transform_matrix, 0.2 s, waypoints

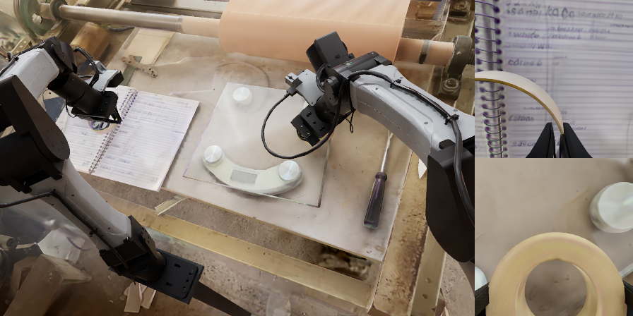R 398 69 78, 20 40 -89, 88 -47 -1, 83. L 286 550 112, 20 2 -98, 10 -100 0, 7. Camera -34 -70 695, 41 38 -83, 36 -90 -23
right matrix: 0.429 0.881 0.200 0.398 0.785 -0.473 0.400 0.069 0.447 -0.015 -0.894 0.078; gripper: 0.083
left matrix: 0.975 0.096 0.199 0.286 0.095 -0.995 0.016 0.550 0.199 0.003 -0.980 0.112; gripper: 0.007

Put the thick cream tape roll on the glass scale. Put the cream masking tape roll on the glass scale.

right matrix: 0.385 0.893 0.233 0.385 0.776 -0.450 0.442 0.100 0.499 0.010 -0.866 0.085; gripper: 0.041
left matrix: 0.976 -0.050 0.213 0.302 -0.050 -0.999 -0.007 0.475 0.214 -0.004 -0.977 0.110; gripper: 0.000
